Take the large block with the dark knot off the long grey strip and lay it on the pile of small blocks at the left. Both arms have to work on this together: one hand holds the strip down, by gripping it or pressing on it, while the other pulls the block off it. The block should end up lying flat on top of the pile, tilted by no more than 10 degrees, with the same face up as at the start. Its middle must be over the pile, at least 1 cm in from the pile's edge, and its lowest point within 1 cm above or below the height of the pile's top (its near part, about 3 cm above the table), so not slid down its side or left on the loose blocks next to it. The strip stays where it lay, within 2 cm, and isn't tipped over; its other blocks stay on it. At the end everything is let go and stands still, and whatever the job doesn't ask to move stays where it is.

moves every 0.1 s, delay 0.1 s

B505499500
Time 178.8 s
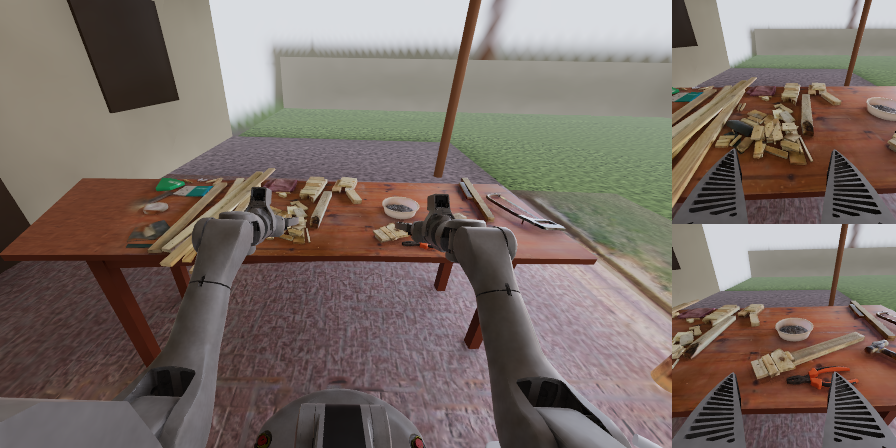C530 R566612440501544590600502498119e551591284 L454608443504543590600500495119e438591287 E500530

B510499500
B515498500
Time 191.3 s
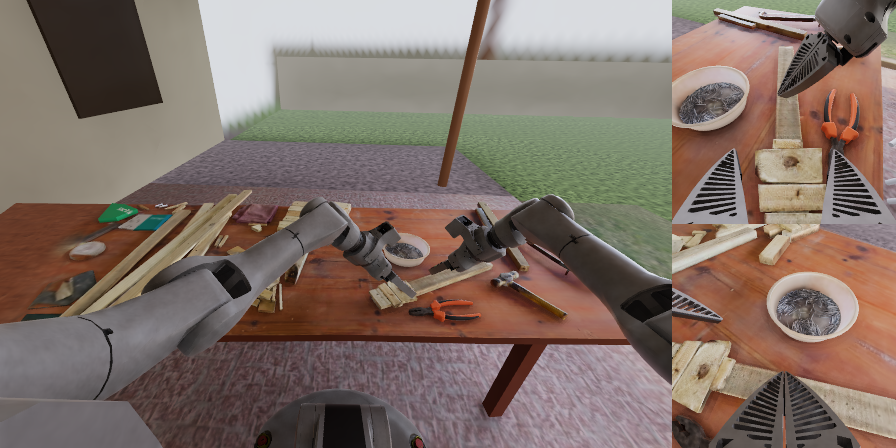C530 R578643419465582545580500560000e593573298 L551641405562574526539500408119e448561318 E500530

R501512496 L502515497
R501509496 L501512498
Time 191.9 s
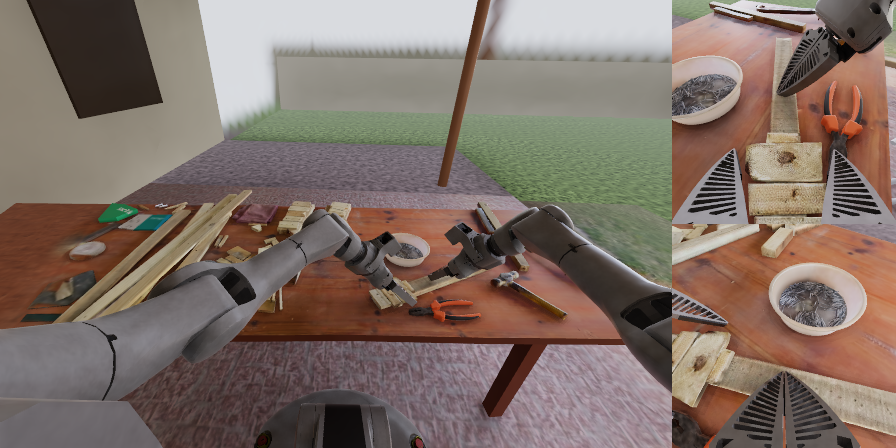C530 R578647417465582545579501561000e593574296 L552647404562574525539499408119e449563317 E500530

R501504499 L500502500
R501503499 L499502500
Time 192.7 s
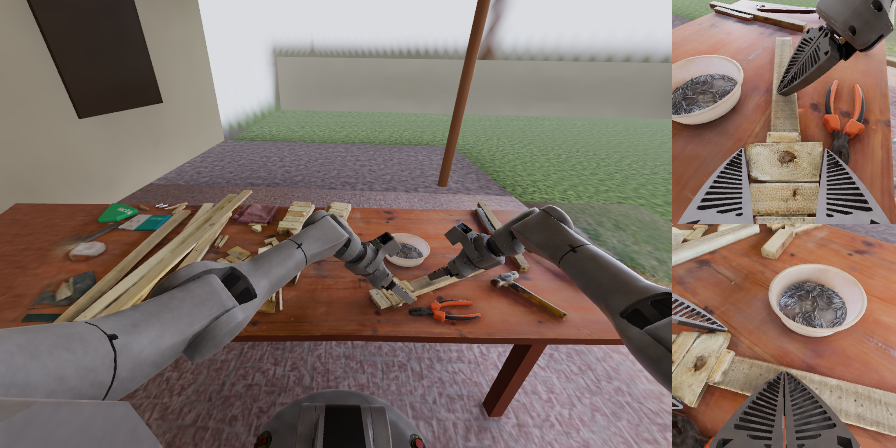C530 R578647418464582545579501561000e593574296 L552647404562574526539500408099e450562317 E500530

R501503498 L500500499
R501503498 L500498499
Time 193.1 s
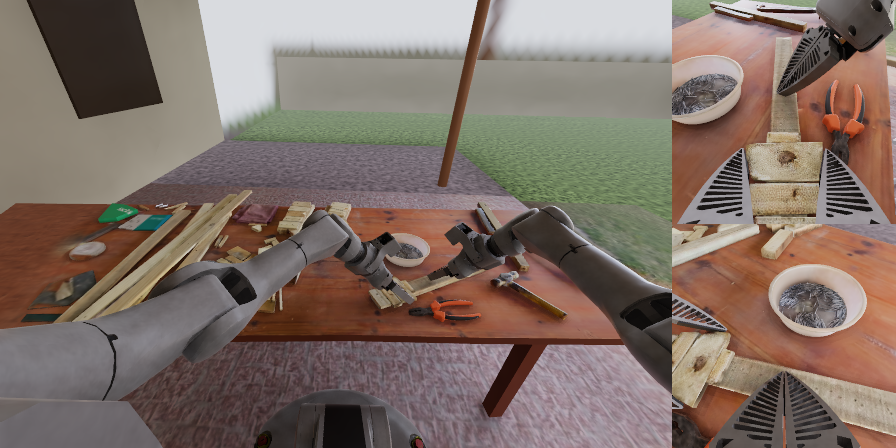C530 R578647418464582545579501561000e593574296 L552647404562574526539500408099e450562317 E500530

R501503498 L501492499
R502503498 L502491500
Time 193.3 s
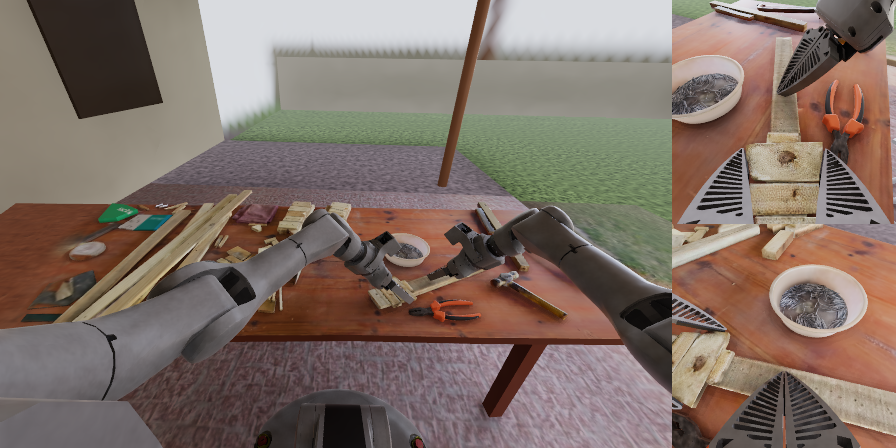C530 R577647418464581545579501561000e593574296 L552647404561575526539500408099e449562317 E500530

R503503498 L502487500
R502503499 L501484500
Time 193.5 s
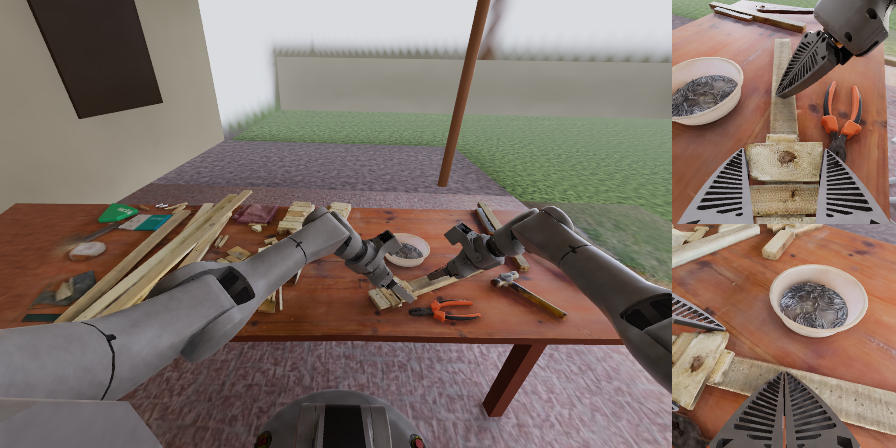C530 R577647418464582545579501561000e593574296 L552645403562575525539500408099e449562317 E500530

R502500499 L498482502
R502497499 L495484502
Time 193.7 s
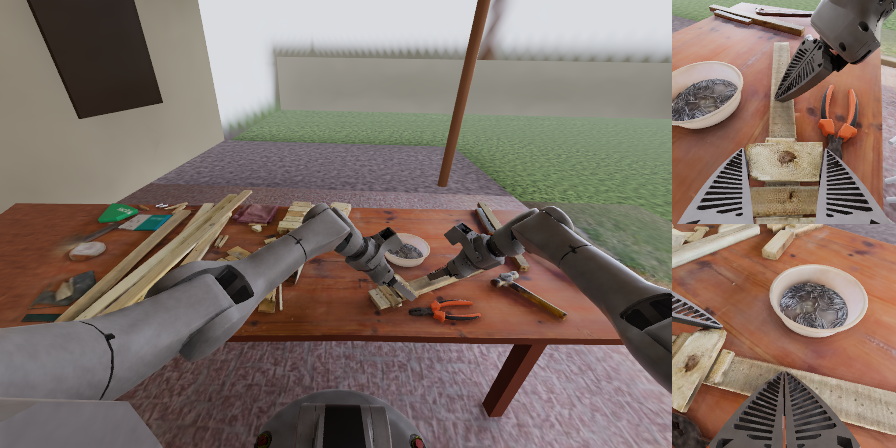C530 R577647418464582545579501561000e593574296 L552643403562574525538500408099e448562317 E500530

R503489499 L491485503
R502482499 L488486503
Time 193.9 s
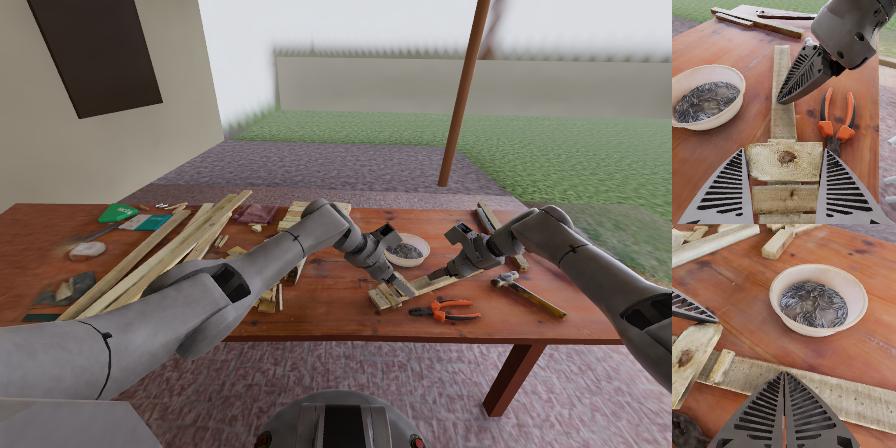C530 R577647417464582545579501561000e593574296 L551640403562574525538500408099e447562317 E500530

R502486501 L491491503
R502492502 L496496502
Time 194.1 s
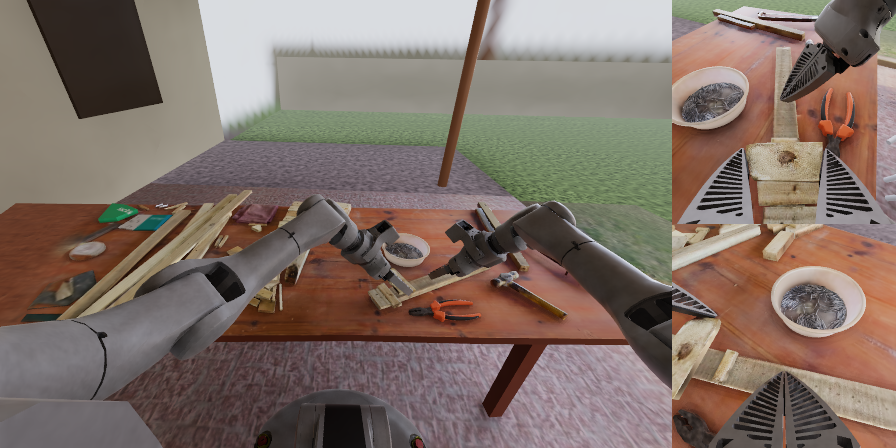C530 R577644417464582545579501561000e594574296 L549638404562574525538500408099e445562317 E500530

R502496502 L500497501
R501496502 L500497501
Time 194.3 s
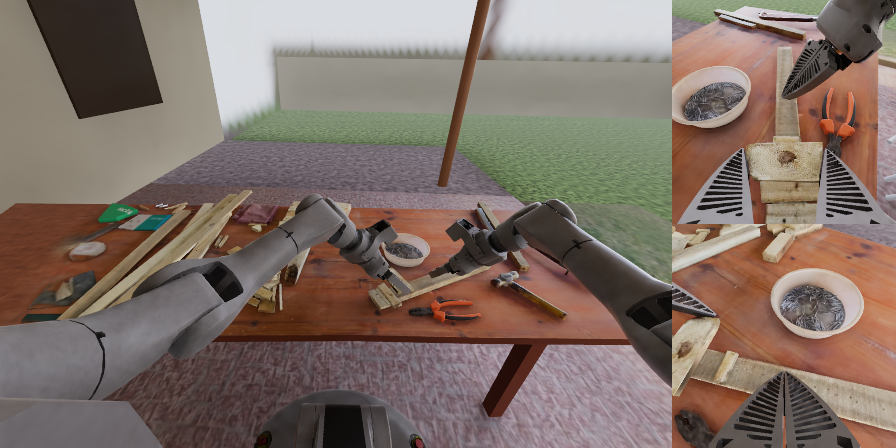C530 R578644417464582545579501561000e594574296 L548638404562574526538500408099e445562317 E500530

R501496502 L500498501
R501497501
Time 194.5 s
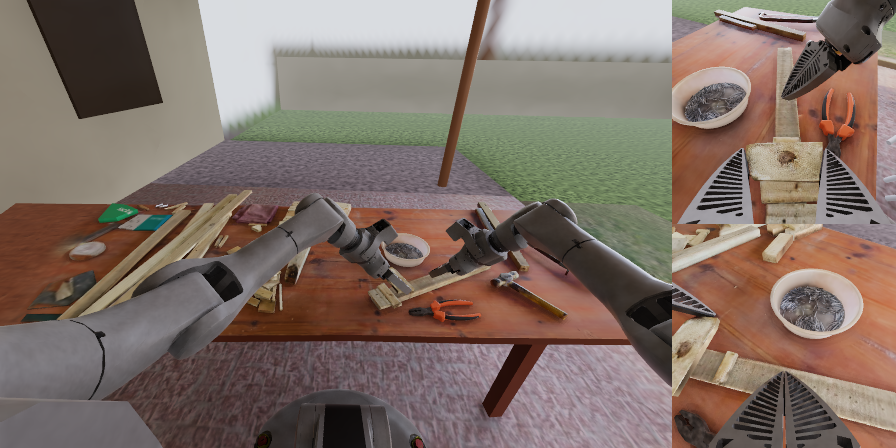C530 R578644417464582545579501561000e594574296 L549637404562574526538500408099e444562317 E500530

R501498501
R501498501
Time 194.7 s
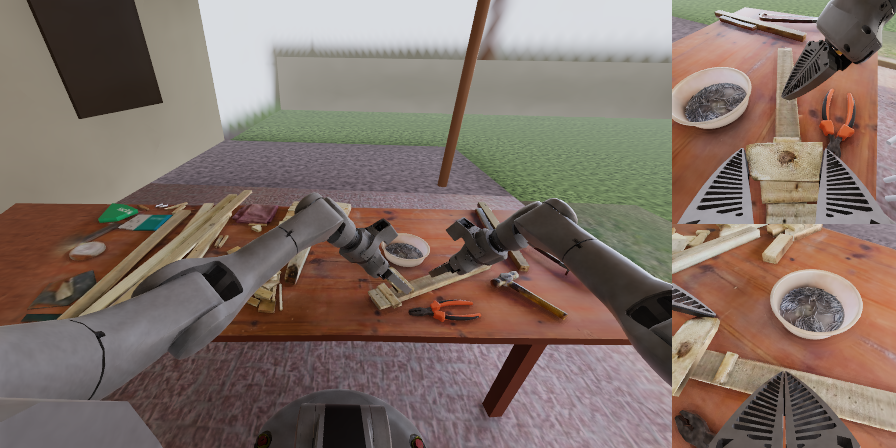C530 R578643417464582545579501561000e594573296 L549637404562574526539500408099e444562317 E500530

hold
hold
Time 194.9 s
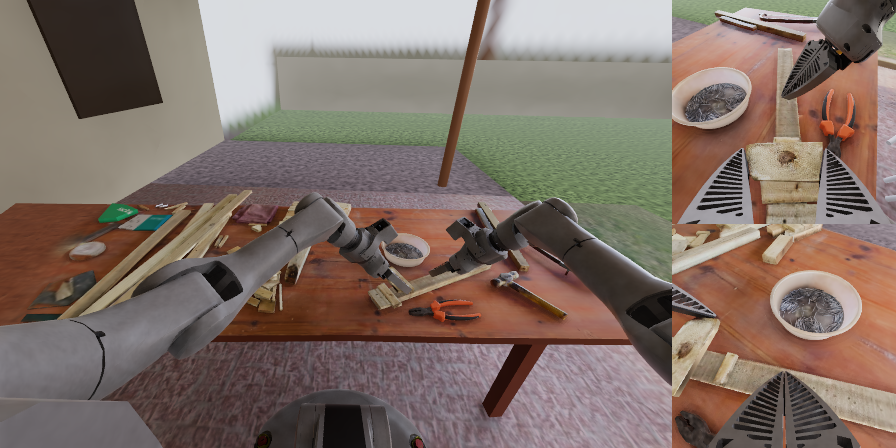C530 R578643417464582545579501561000e594573296 L549637404562574526539500408099e444562317 E500530

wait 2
R501496499 L485500502500498500490
R501493498 L470500504499496500490
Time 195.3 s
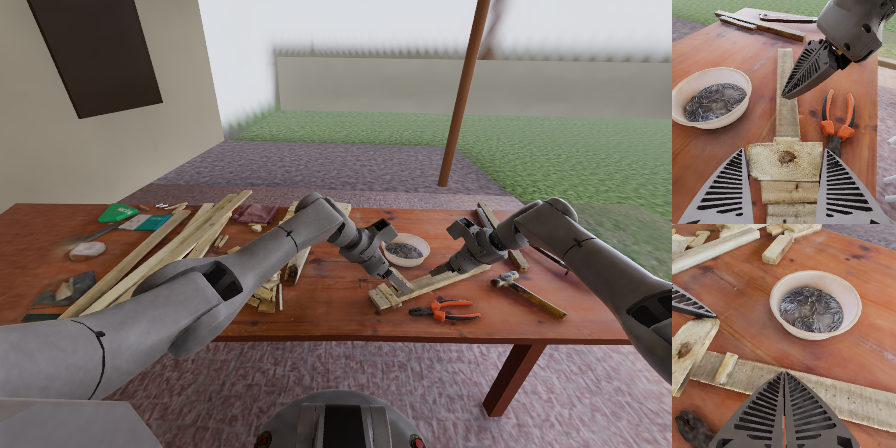C530 R578643417464582545579501561000e594573296 L548637405562574526539500408099e444562317 E500530

R501492498 L463503503499495500490
R501493497 L463503503500495500490
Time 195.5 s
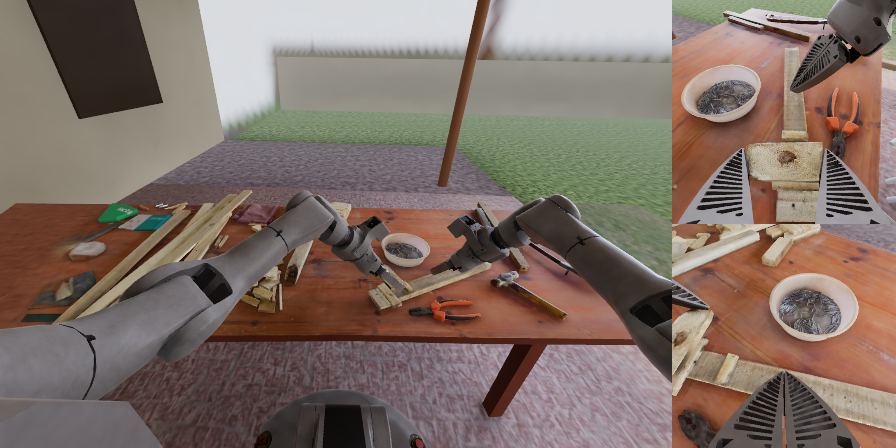C530 R578641417465582545579501561000e595573296 L542636406561574528542499409099e440563316 E500530

R501493497 L462504502500495501490
R501493496 L463505503499495501490
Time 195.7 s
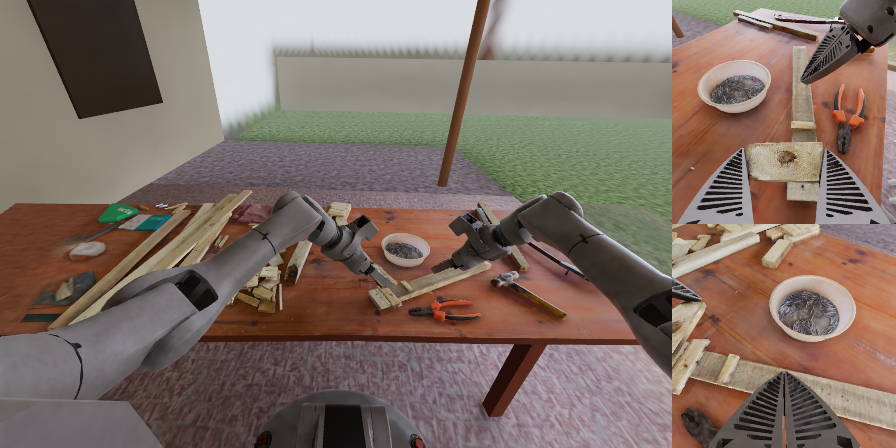C530 R579639417465582545579501561000e596572296 L534636407561574530545499411099e435565314 E500530

R501493496 L463504503499495500490
R501494495 L463503503500495500490
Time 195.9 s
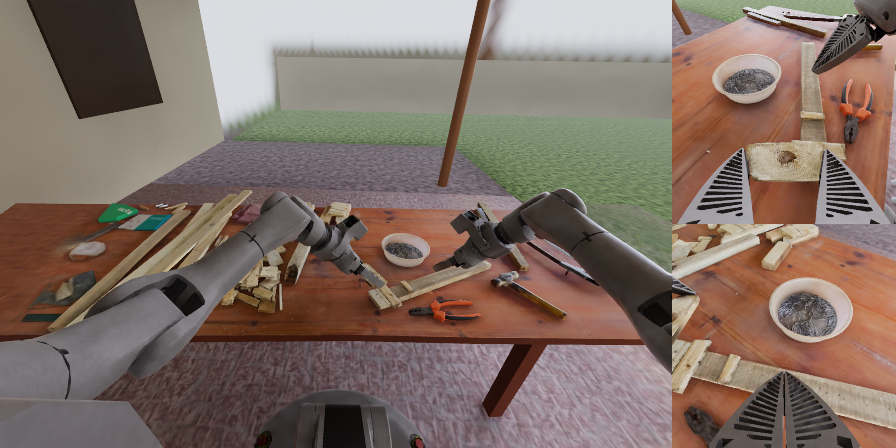C530 R579637417465582545579500561000e597572296 L527636408559574532548499412099e431566312 E500530

R500495494 L464504502500495501490
R501496493 L464504502499495501490
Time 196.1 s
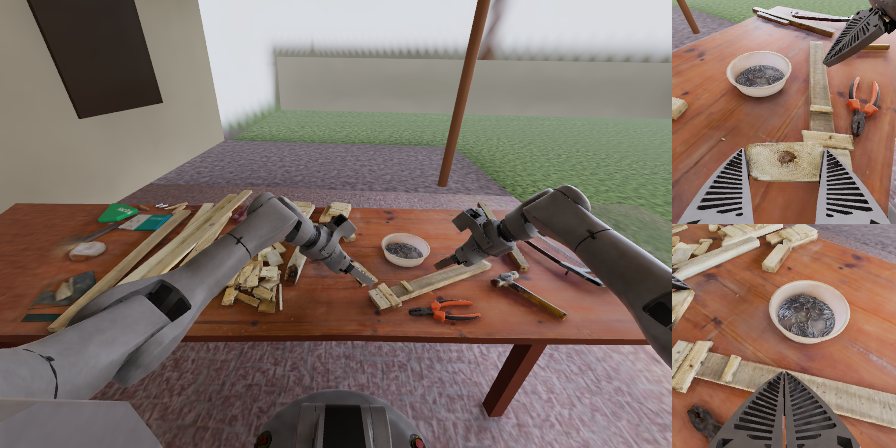C530 R580635416465582546579500561000e597572295 L520636409558574534551499414099e427567310 E500530

R502497492 L462504503499495501490
R502498492 L463504503500495500490
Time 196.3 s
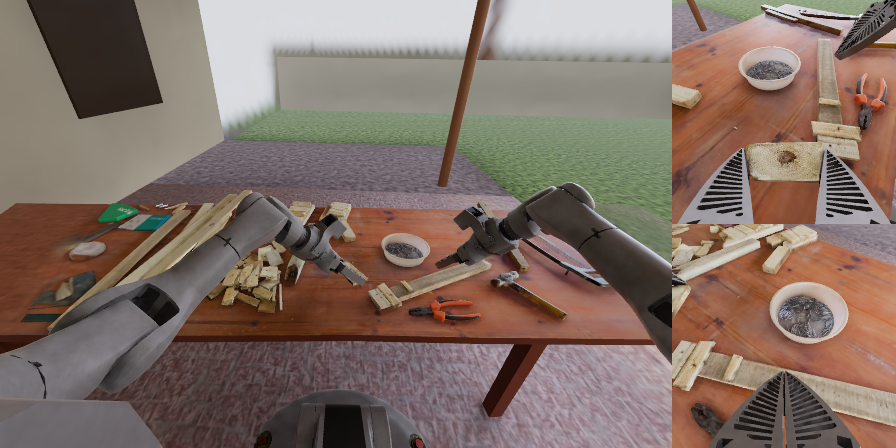C530 R581633415465582546579500561000e598571295 L513636410557574536554499416099e423568308 E500530

R502499492 L464503502500495500490
R502499492 L463504502499496501490
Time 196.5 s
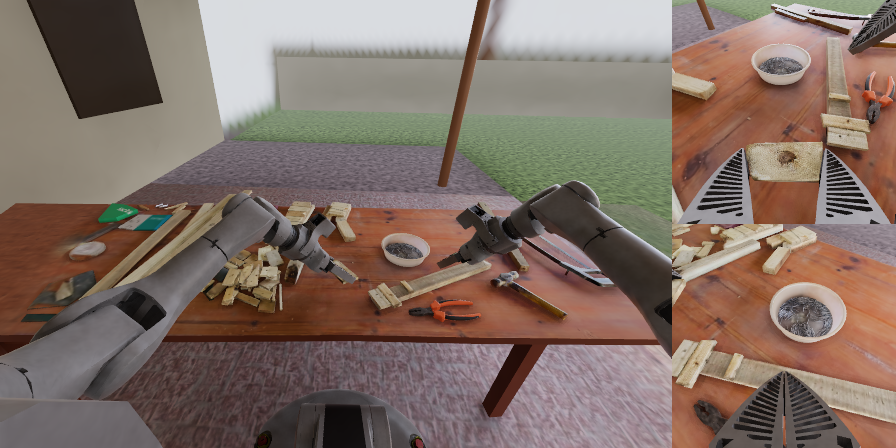C530 R581632414465582546579500561000e599571294 L505635412556574538557499418099e419568306 E500530

R503499491 L464503502499496501490
R503499491 L463503503500495500490
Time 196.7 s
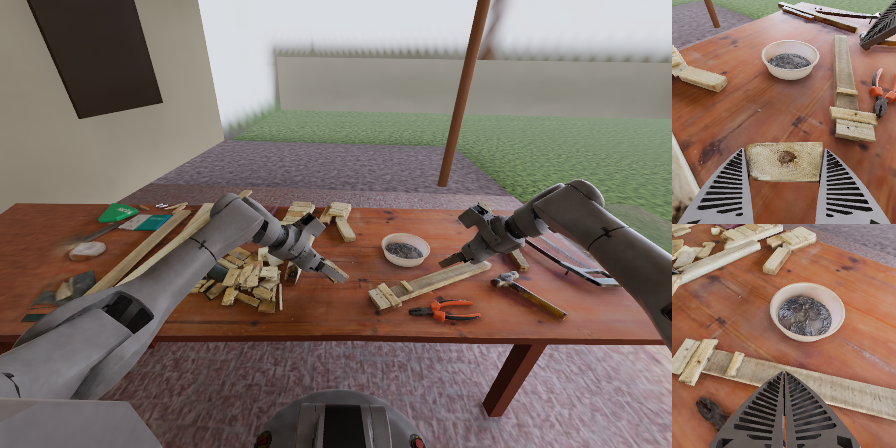C530 R582631413465582546579500561000e601571293 L498635413554574539560499420099e416568304 E500530

R503499490 L463503503500495500490
R502499491 L465504502500495501490
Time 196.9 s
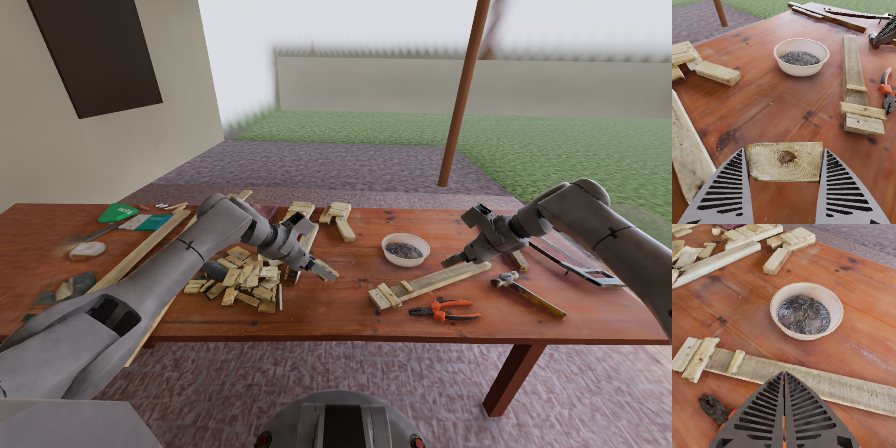C530 R583630412465582546579500561000e602571292 L491636414553574542563499422099e413568302 E500530

R503500491 L466502503500496500490
R503500490 L464503503500496500490
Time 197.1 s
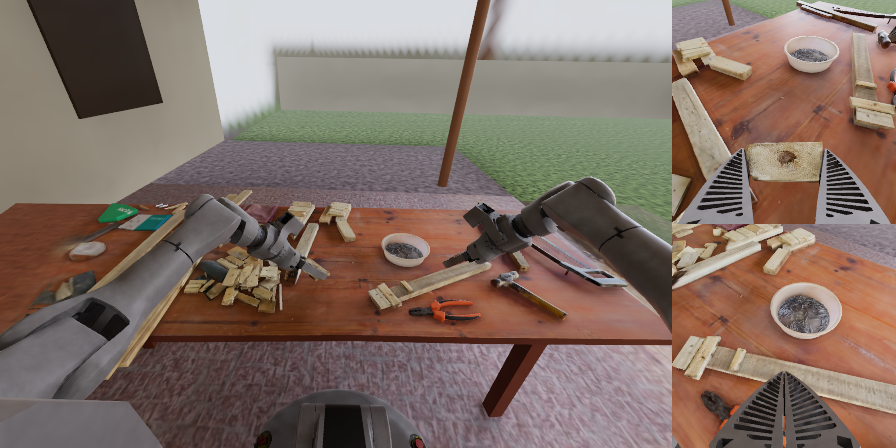C530 R584629411465582546579500561000e603571291 L484635415551574543565499424099e410568301 E500530

R503501490 L463503504500495501490
R503501490 L464503503499495501490
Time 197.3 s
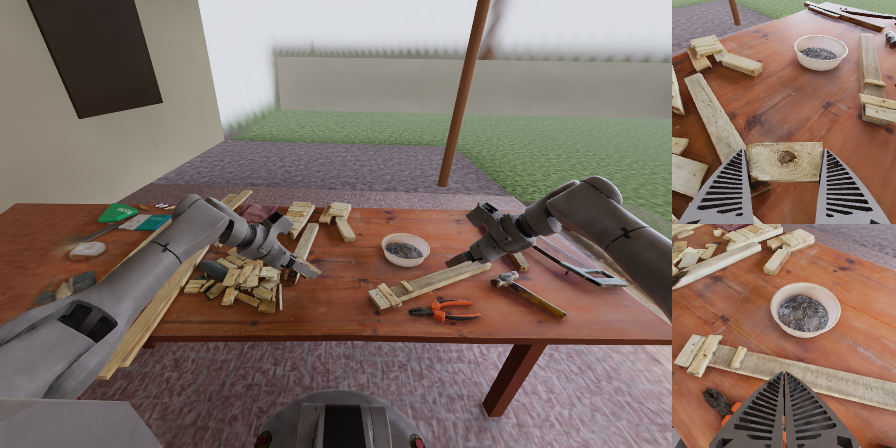C530 R585628410465582546579500561000e604571290 L477635416550574545568499426099e408567299 E500530

R503501490 L463503503499495500490
R503501490 L463504503500495500490
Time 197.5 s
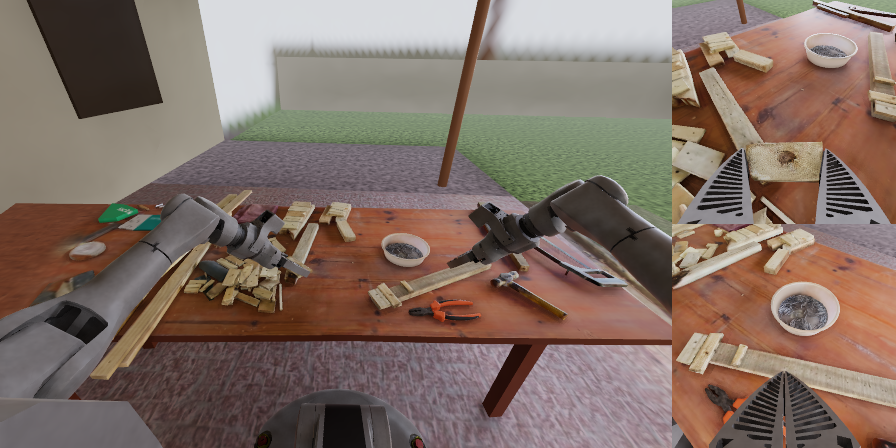C530 R586627409465582546579500561000e605571289 L470635417548574547570499429099e406567298 E500530

R503501490 L464504503500496500490
R503501490 L463504503499496500490
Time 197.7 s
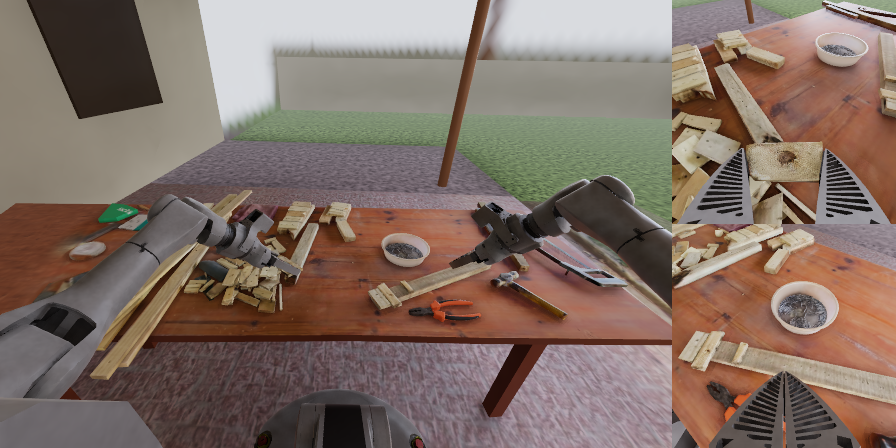C530 R587626407465582546579500561000e606570288 L462635418547574548573499431099e404566296 E500530

R503501490 L463502504500495501490
R503501490 L464503504500494501490
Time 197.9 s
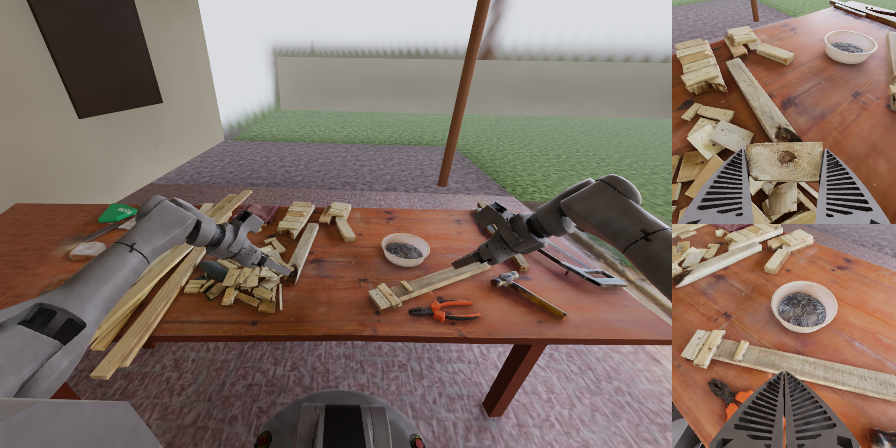C530 R588626406465582546579500561000e607570287 L455635419545574549575499434099e402565295 E500530

R503501490e509496493 L465505503500494500490
R502501491e509496493 L468506503500494500490
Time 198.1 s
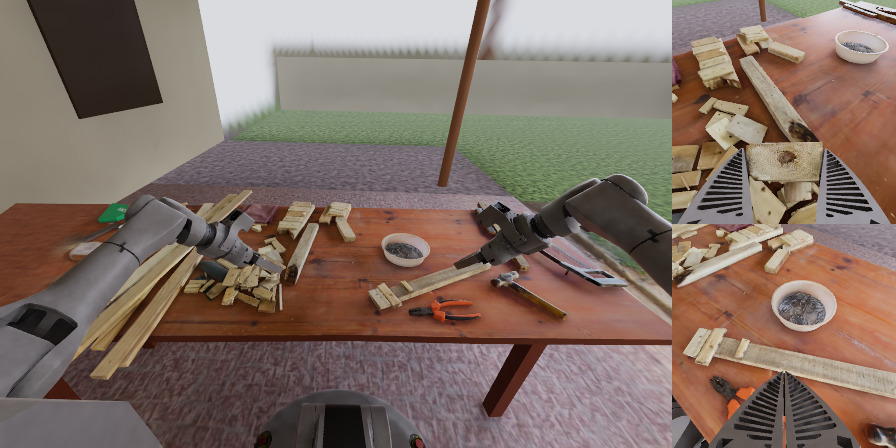C530 R589625405464582546579501561000e608570286 L448635420543574551577499437099e400565294 E500530

R504503493 L477506502500496501490
R502504493 L486511501
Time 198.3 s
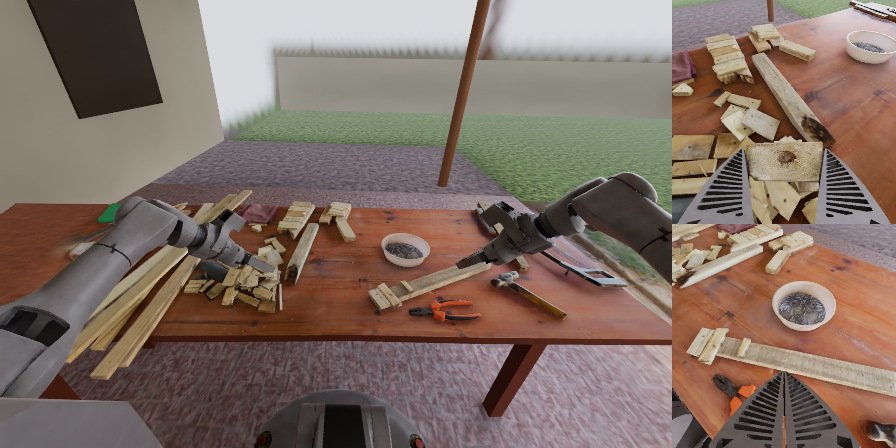C530 R589624404464582546579501561000e610569285 L443636421541574553580499440099e399564293 E500530

R501504494 L489514501
R501502495 L490514501
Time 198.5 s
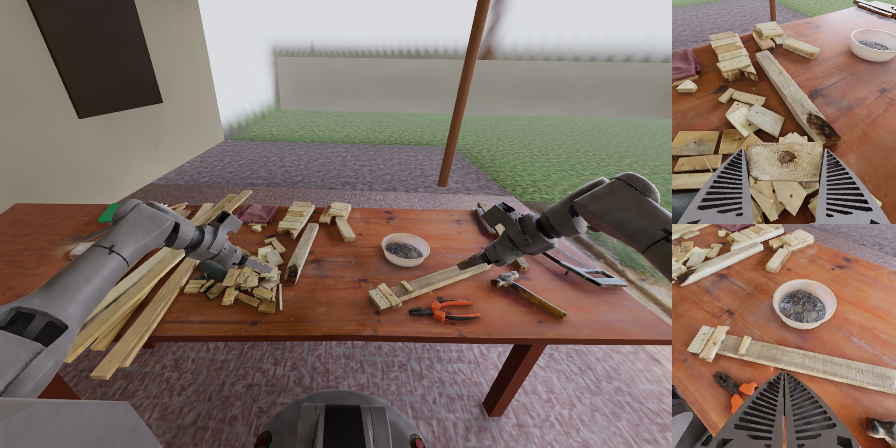C530 R590624403465582545579500561000e610569284 L440638421541574553580499440099e399564293 E500530

R500502495 L493513500
R500503495 L495511500
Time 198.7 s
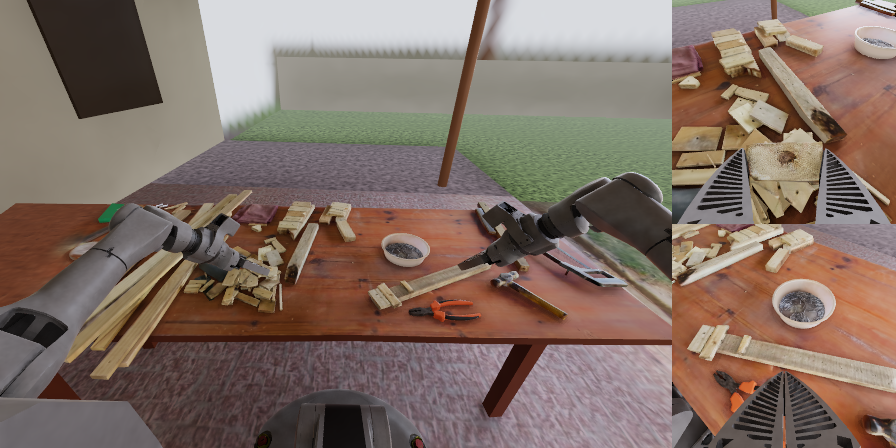C530 R591624402465582546579500561000e611569284 L438640421541574554580499441099e399564293 E500530

R499503495 L496510500
R499503496 L496510500
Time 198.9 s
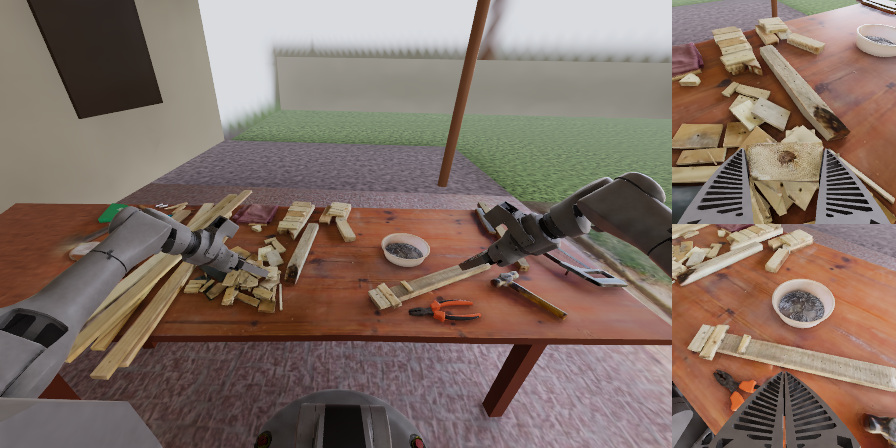C530 R591623402465582546579500561000e611569283 L437641421541574554580499441099e399564293 E500530

R499503496 L496508500
R499503496 L496508500
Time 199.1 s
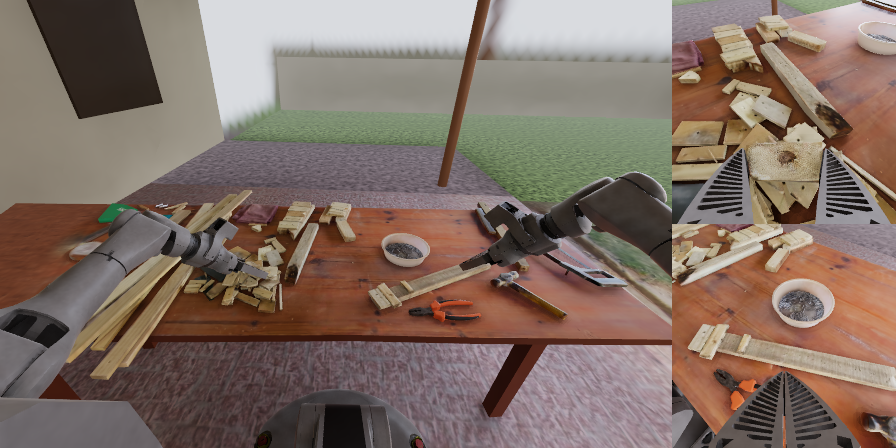C530 R591623402465582546579500561000e611569283 L437643421541574554581499441099e400565293 E500530

R498503496 L497507500
R498503496 L499505500
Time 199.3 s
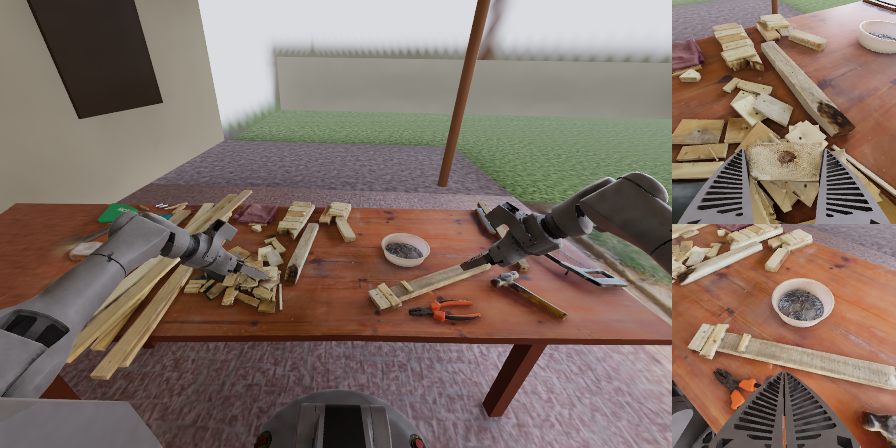C530 R592623401465582546579500561000e611568283 L436644422541574554581499441099e400565293 E500530

R498503497 L500503500
R498504497 L500502500
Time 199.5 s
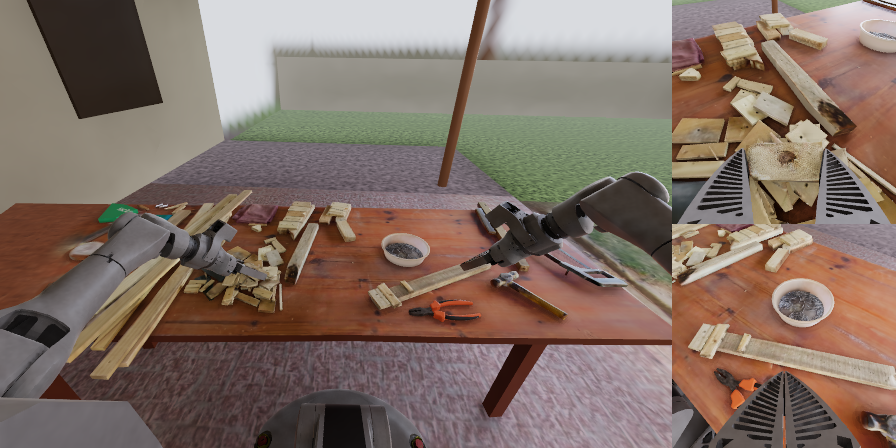C530 R591623401465582546579500561000e612568283 L436644422541574554580499441099e400565293 E500530

R497503497 L500502499
R498503498
R499502499
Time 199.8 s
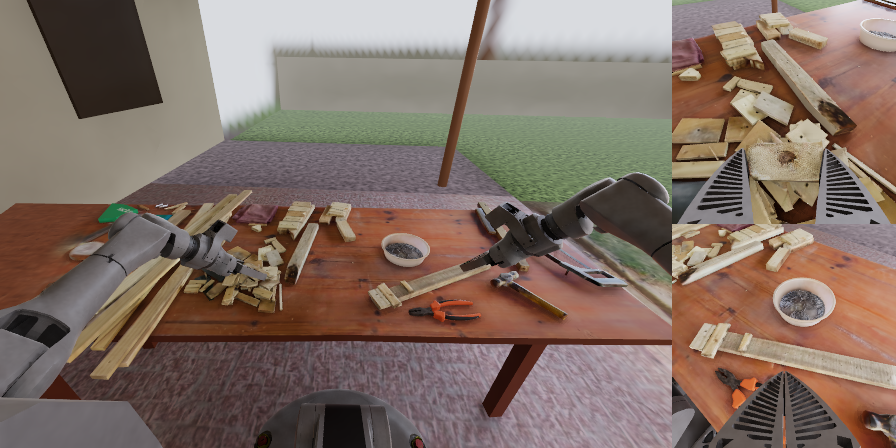C530 R591624401465582545579501561000e612569282 L436644422540574553580499441099e400565293 E500530

hold
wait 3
L500501500500500500514
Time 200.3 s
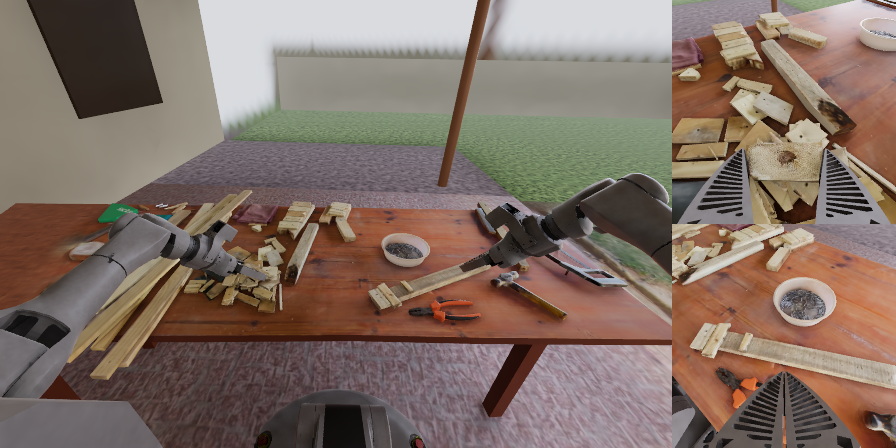C530 R591624401465582545579501561000e612569282 L436644421540574553580499440099e400565293 E500530

L500502500
L500502500500500500520
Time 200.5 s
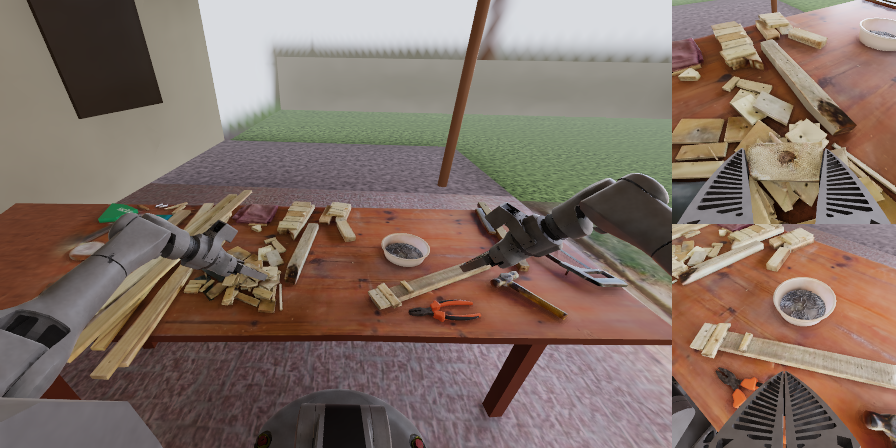C530 R591624401465582545579501561000e612569282 L436644422541574553580499440105e400565293 E500530

L499502500499499500510
L498501500499499500505
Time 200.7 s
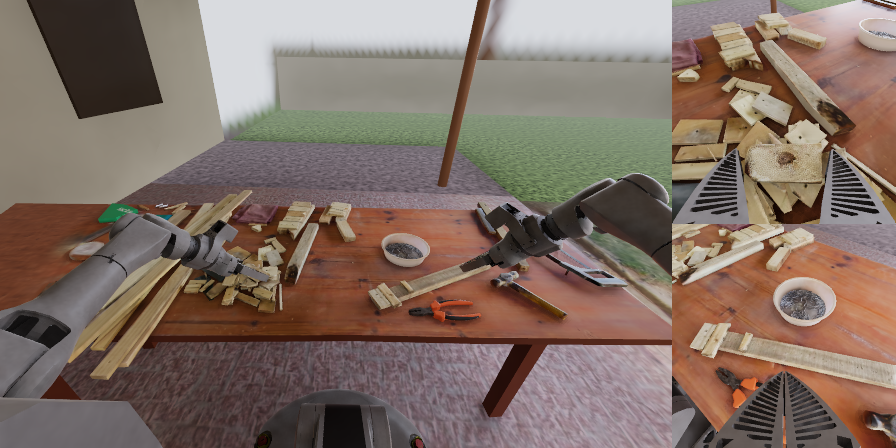C530 R591624401465582545579501561000e612569282 L436645422541574553580499440116e400565293 E500530

L498501500
L498501500
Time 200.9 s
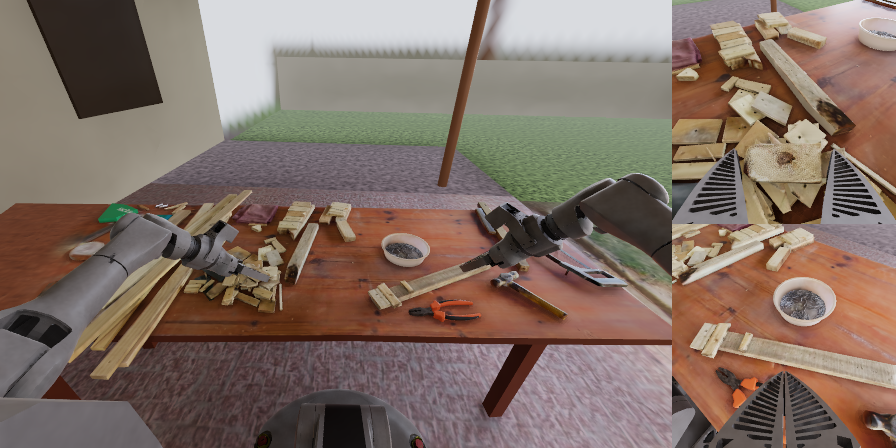C530 R591624401465582545579501561000e612569282 L436645421541574553580499440119e400565293 E500530

hold
L498491500
L498482500
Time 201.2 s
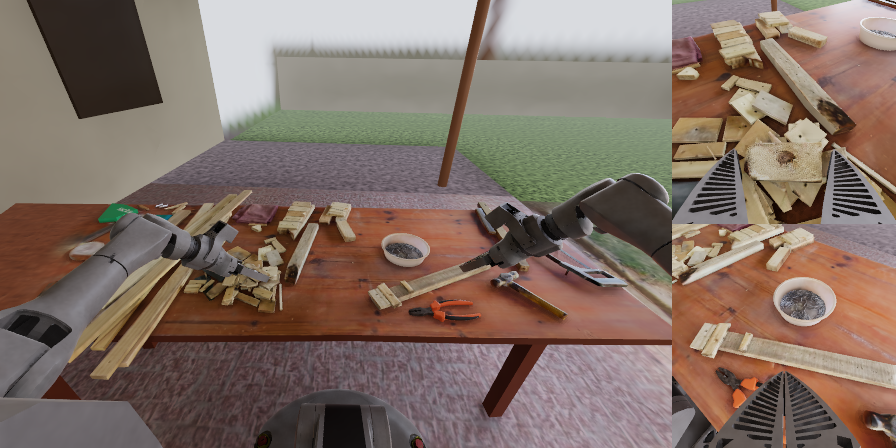C530 R591624401464582545579501561000e612569282 L436645421540575553580499441119e400565293 E500530

L496467496
L494458491
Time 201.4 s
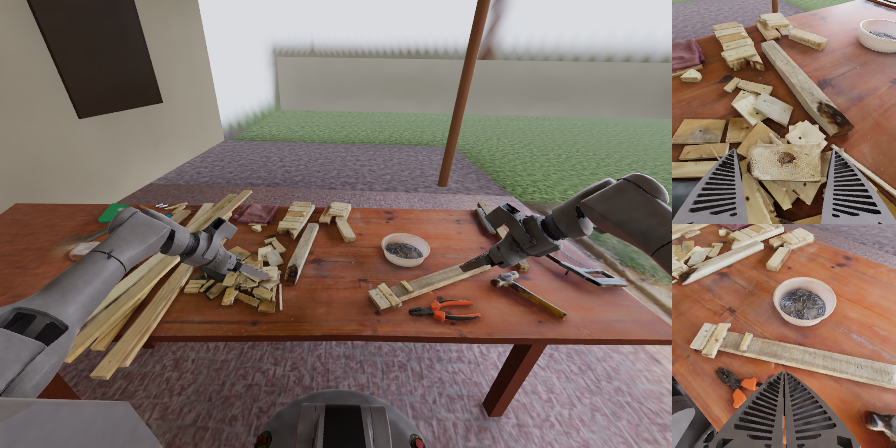C530 R591624401464582545579501561000e612569282 L435640421540575553581499441119e399564293 E500530

L491460485
L488465480
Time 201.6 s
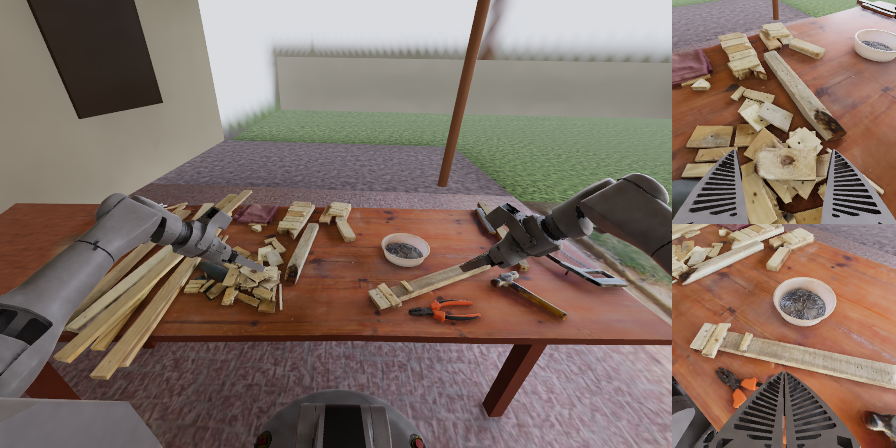C530 R591624401464582545579501561000e612569282 L434632419540574554581499441119e396562291 E500530

L492481486
L498495494
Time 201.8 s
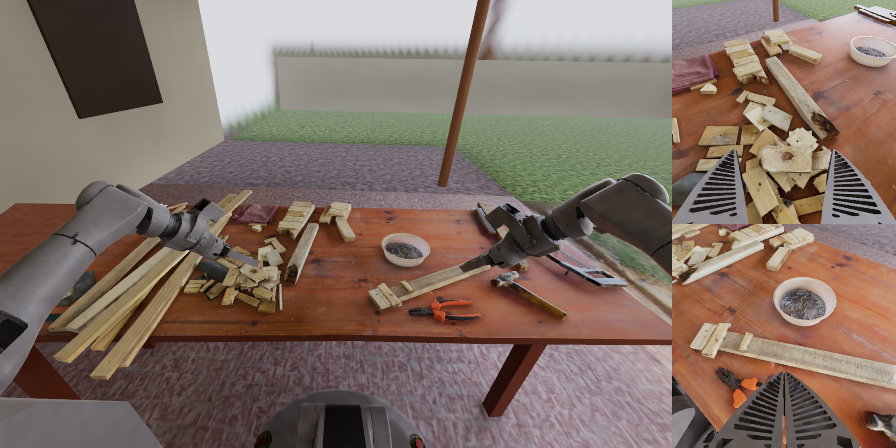C530 R591624401464582545579501561000e612569282 L431626416540574554581499441119e393560288 E500530

L503500497
L503499498
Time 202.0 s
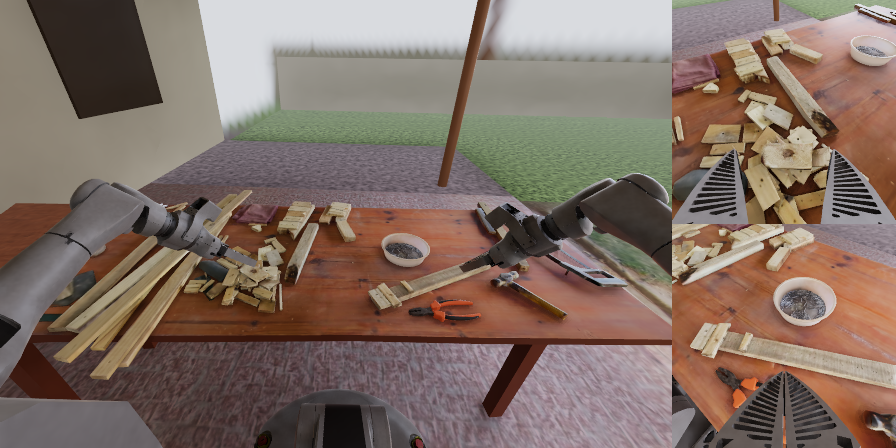C530 R591624401464582545579501561000e612569282 L431625416539575554581500441119e392560287 E500530

L503499498
L502499499
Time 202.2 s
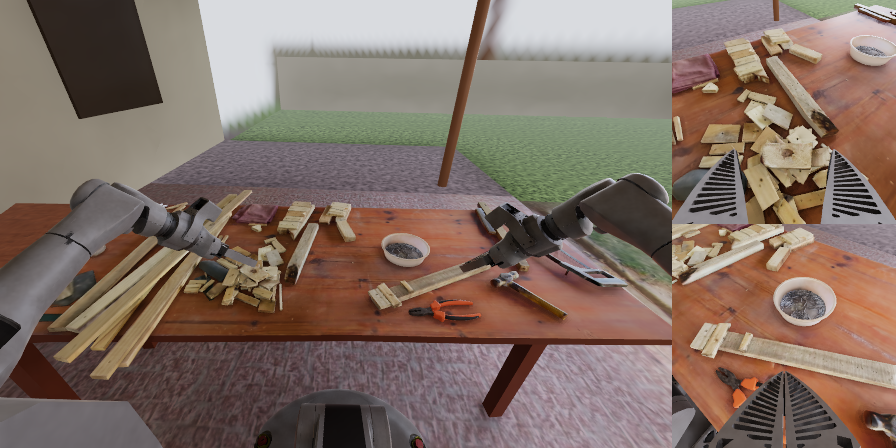C530 R591624401464582545579501561000e612569282 L431625415540575553581499441119e392560287 E500530

hold
hold
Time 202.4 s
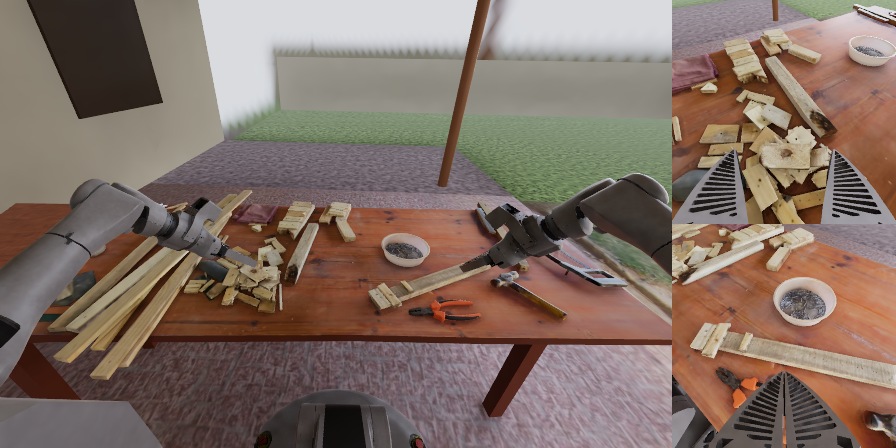C530 R591624401464582545579501561000e612569282 L431625415540575553581499441119e392560287 E500530

hold
hold
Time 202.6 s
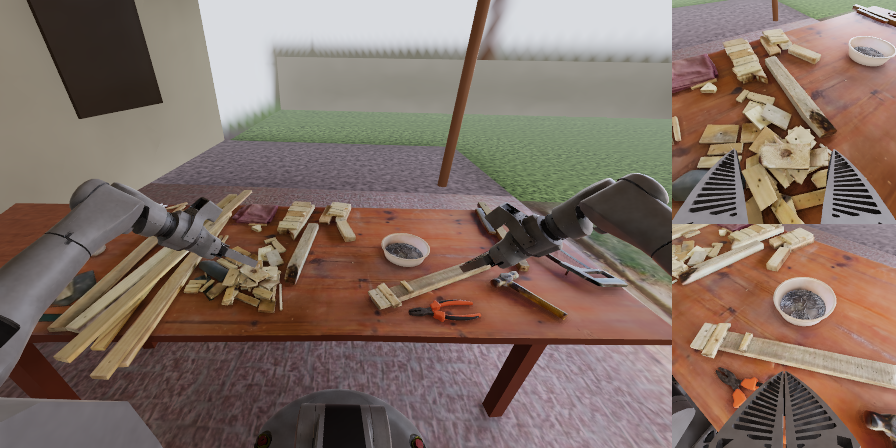C530 R591624401464582545579501561000e612569282 L431625415540575553581499441119e392560287 E500530

hold
hold
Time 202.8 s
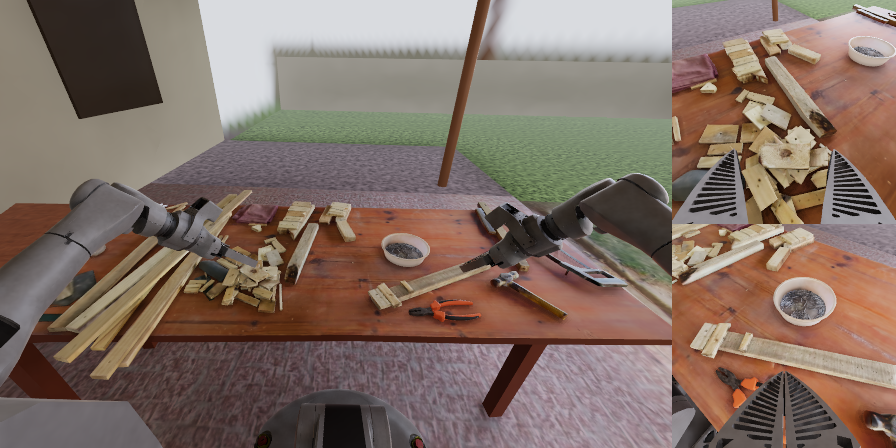C530 R591624401464582545579501561000e612569282 L431625415540575553581499441119e392560287 E500530

hold
hold
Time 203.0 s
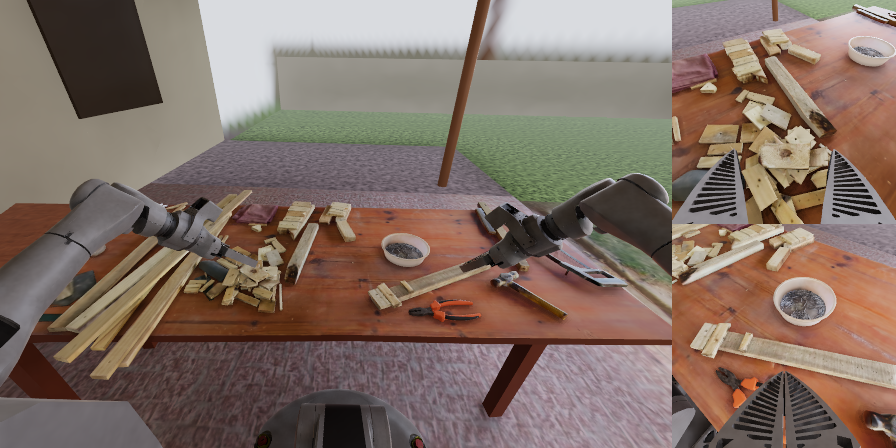C530 R591624401464582545579501561000e612569282 L431625415540575553581499441119e392560287 E500530

hold
hold
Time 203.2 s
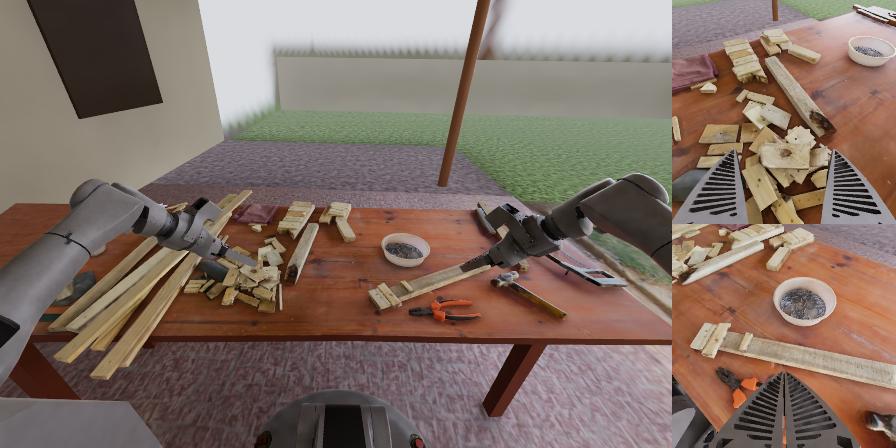C530 R591624401464582545579501561000e612569282 L431625415540575553581499441119e392560287 E500530

hold
hold
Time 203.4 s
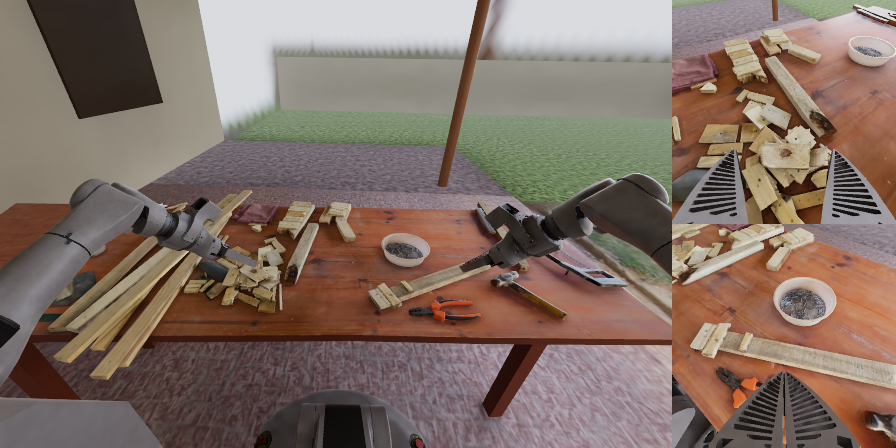C530 R591624401464582545579501561000e612569282 L431625415540575553581499441119e392560287 E500530

hold
